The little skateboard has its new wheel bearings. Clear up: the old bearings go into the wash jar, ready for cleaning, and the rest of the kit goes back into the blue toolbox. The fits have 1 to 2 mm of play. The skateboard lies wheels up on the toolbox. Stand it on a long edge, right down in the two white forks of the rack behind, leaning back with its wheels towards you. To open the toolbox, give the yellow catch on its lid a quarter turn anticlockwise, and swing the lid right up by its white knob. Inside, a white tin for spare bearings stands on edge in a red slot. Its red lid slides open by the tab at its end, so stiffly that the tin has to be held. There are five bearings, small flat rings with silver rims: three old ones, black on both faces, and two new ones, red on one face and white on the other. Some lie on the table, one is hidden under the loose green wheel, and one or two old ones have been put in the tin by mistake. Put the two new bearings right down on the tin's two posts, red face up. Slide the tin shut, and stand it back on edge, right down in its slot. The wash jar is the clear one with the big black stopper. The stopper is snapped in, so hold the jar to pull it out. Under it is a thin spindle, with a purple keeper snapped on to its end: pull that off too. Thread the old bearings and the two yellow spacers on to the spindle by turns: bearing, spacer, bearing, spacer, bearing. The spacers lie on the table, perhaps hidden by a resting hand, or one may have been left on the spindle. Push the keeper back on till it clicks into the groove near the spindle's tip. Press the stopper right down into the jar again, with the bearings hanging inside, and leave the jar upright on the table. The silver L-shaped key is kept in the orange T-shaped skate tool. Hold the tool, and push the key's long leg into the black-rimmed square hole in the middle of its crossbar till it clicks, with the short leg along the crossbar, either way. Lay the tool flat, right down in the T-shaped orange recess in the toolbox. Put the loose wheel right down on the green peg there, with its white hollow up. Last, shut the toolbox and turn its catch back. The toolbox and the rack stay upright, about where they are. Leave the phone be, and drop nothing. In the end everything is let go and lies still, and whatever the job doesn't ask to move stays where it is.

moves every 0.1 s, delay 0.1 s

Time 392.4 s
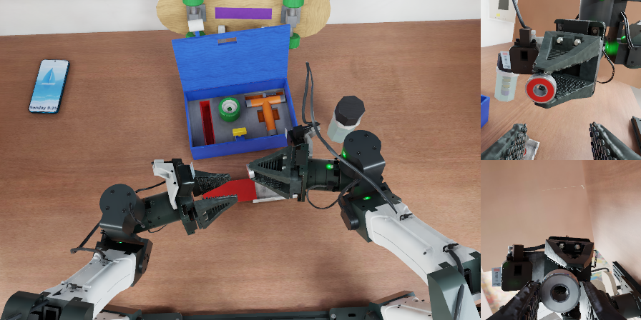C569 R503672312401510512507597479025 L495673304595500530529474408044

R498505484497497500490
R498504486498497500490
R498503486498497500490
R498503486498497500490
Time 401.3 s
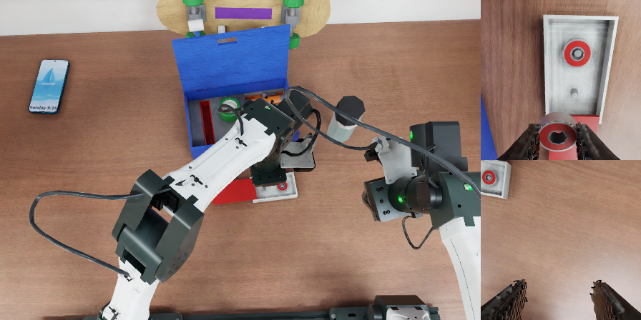C569 R562681302489595529596502528043 L513707323504600502513502401025

R504510499497498496500 L492523492497502506490
R503508499497498497500 L492521492497502507490
R502506500497499498500 L492519492497502506490
R501506500497499499500 L492518492497502506490
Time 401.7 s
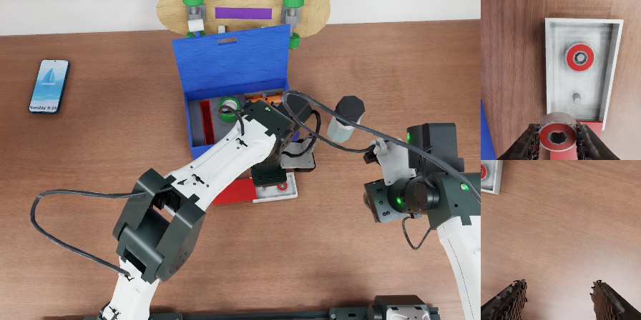C569 R563683302491596528596500529043 L513709323504600502513502401025

R501505500 L493517492497502506490
R500504500 L493517492497502506490
R500503499 L494514493498502505490
R500502499 L496508496499502503490
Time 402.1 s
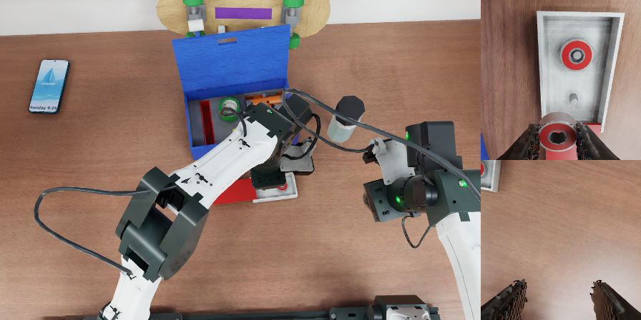C569 R563684302492596526596500529043 L511712321500600499513500401025

L498503499
hold
hold
hold
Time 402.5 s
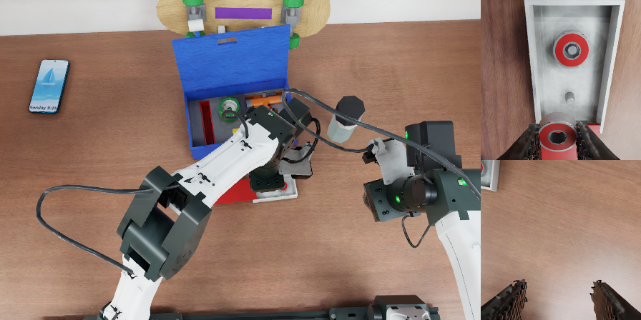C569 R563684302492596526596500530043 L511713321499600500511500401025

hold
L502503498
L503505496
L503507495
L502505496
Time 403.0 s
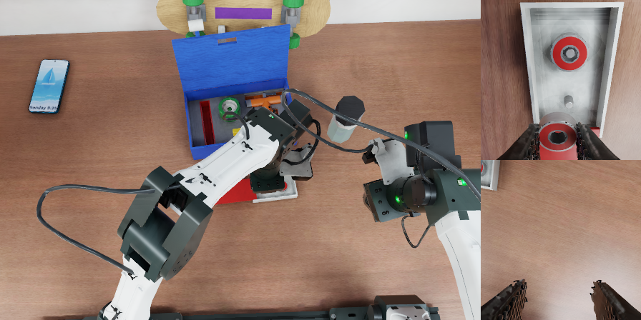C569 R563684302492596526595500530043 L512715320499600500510500401025

L502505497
L503505497
L503507495
L502505496
